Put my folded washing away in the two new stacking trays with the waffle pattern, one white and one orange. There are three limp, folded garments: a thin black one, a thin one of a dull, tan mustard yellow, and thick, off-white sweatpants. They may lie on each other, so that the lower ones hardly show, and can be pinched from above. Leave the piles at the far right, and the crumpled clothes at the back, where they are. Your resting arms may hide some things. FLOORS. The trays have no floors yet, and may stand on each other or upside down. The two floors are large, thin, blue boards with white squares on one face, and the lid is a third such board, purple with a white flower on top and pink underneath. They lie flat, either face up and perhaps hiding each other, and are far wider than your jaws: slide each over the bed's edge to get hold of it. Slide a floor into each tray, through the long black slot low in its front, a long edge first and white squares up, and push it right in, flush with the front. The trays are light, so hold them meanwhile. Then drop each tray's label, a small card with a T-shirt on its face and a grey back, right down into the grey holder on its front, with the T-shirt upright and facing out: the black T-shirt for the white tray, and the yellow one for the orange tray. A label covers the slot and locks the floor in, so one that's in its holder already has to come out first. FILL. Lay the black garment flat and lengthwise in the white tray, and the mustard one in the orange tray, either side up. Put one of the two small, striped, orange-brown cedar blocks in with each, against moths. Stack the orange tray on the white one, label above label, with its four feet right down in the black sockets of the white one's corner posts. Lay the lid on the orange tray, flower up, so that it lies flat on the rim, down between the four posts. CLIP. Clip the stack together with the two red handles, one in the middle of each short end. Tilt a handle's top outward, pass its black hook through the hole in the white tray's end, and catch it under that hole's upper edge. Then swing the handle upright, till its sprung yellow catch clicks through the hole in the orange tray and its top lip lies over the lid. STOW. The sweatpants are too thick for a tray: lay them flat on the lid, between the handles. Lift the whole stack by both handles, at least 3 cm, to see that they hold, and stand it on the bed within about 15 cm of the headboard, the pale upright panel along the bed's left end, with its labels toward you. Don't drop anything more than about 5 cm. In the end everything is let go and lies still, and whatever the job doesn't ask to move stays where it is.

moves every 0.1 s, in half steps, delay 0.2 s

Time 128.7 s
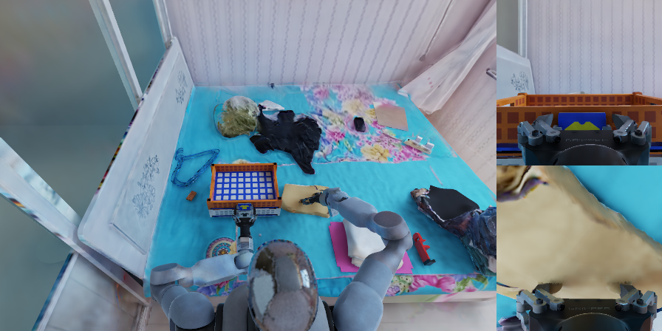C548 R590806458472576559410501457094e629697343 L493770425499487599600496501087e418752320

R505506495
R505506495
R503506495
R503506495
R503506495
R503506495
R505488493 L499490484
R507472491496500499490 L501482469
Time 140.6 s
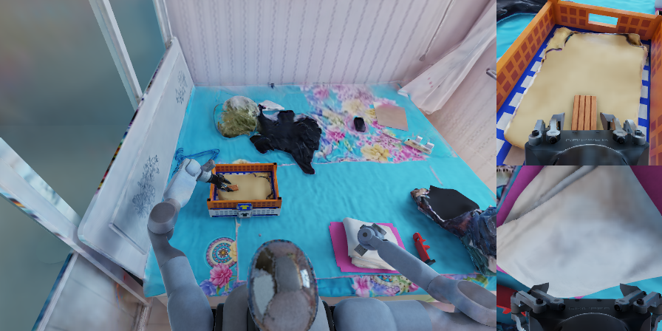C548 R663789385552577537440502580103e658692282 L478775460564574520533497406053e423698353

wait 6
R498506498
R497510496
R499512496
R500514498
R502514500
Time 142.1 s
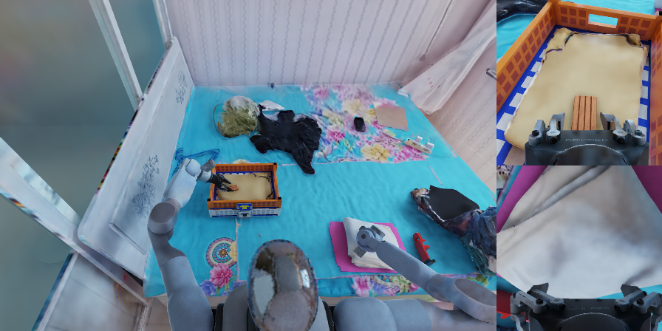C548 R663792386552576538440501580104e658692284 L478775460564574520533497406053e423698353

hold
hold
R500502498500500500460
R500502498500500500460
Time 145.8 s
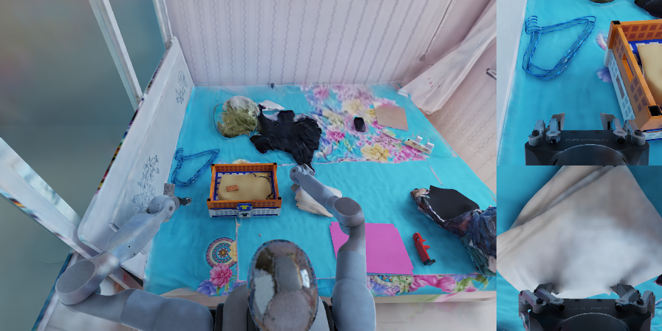C548 R609791459559577524459502591091e597702361 L415762429506574567600497495053e381688298

R494514503 L497502496e500490500
R494514501500498502514 Le500490500
R494514499500498502513
R494514499500498502511
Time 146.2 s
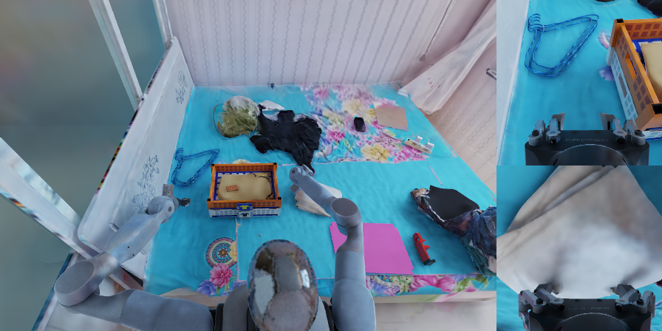C548 R610792460560576525460502592095e596704362 L414763428505574567600497496053e381688297

R490510502
R488508502
R488508502
R488508504
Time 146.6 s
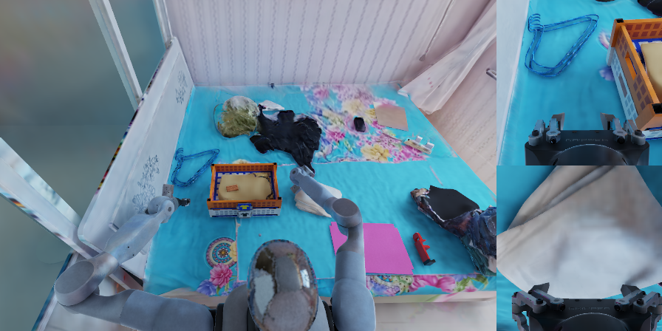C548 R610792460560576524460502592102e596704362 L414763428505574567600497496053e381688297

R488508504
R486508502
R488508502
R488508502
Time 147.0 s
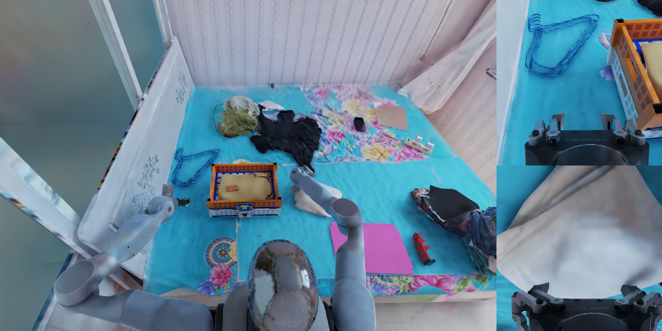C548 R610792460560576524460502592102e596704361 L414763428505574567600497496053e381687297

R488508502
R488508502
R488508502
R488508504
R484490503
R480474499
R477436496
R481406493500500502500
R522434464489510508500
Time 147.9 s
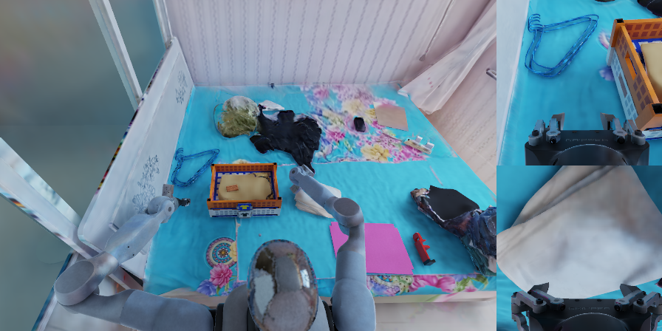C548 R608787458560577524460503591102e599701361 L414763428505574567600497496053e381687297

R560476435478520512500
R596504417476530512500e542482483
R594510420480532513500e540484483
R598518421486532512500
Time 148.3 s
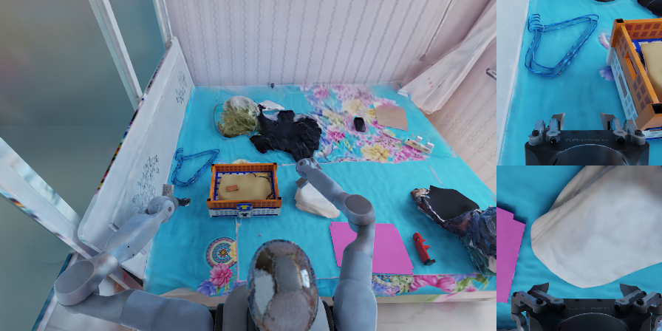C548 R618781445555583505472513595103e606695358 L414763428505574567600497496053e381687297

R598530421490534512500
R590546420492536513477
R585554423496536513477
R583558425500536510483e544512470
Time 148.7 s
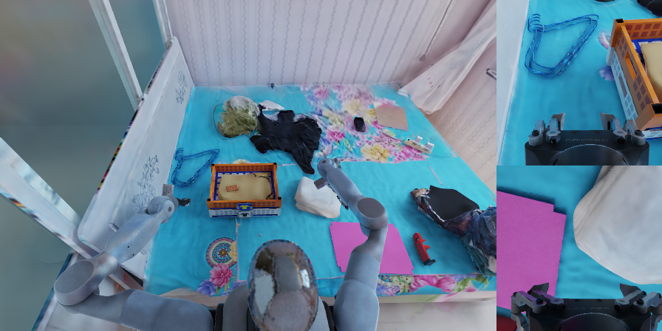C548 R640788426545588483497521598091e616696353 L414763428505574567600497496053e381687297

R580562430502534510500e542512471
R568550444503526506500
R555544454505522505500
R530530473505514503500
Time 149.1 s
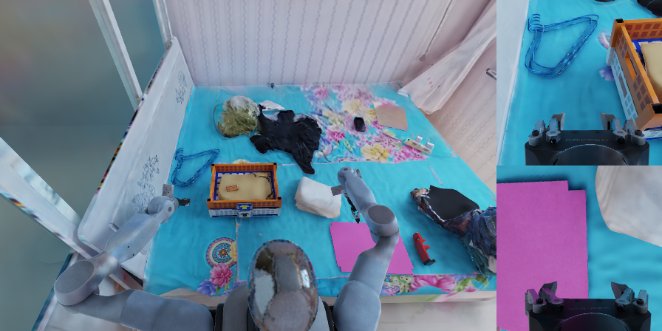C548 R654798414535590475516521597080e623699348 L414763428505574567600497496053e381687297

R518518485502510502500
R502508500
R499502504e498490502
R495500507e498488502
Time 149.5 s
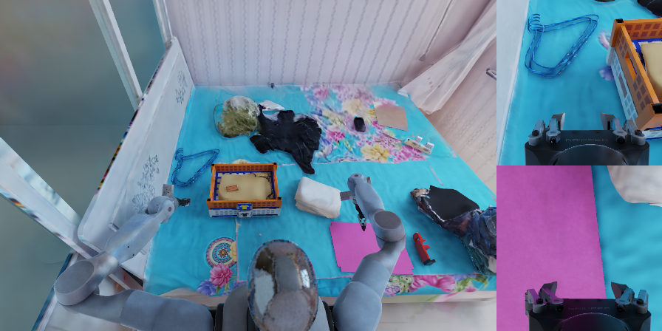C548 R659803409532591473523520595080e627701345 L414763428505574567600497496053e381687297

R499496508
R497498507
R495498507
R497500505
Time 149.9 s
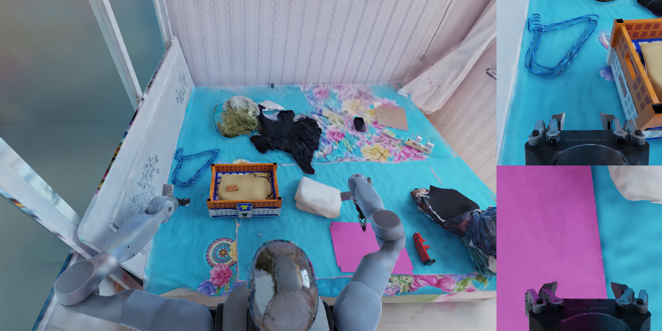C548 R659803409532591473523520595080e626700345 L414763428505574567600497496053e381687297

R499500504
hold
hold
hold
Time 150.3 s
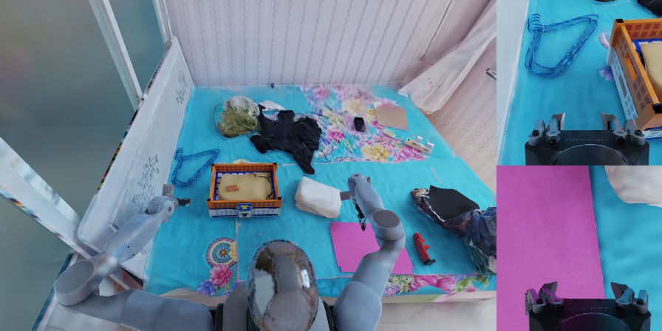C548 R659803410532591474523519595080e626701346 L414763428505574567600497496053e381687297

hold
R504510499
R506520499502498500500
R507528495
R507528493
R505516495
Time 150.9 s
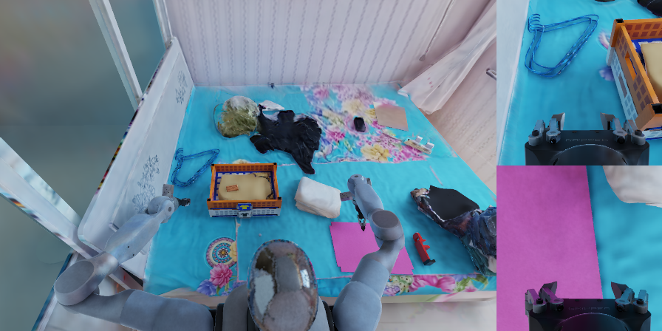C548 R660806410532591475522518596080e626701346 L414763428505574567600497496053e381687297

R500506498
R497502482
R498502464
R500502453e538468469
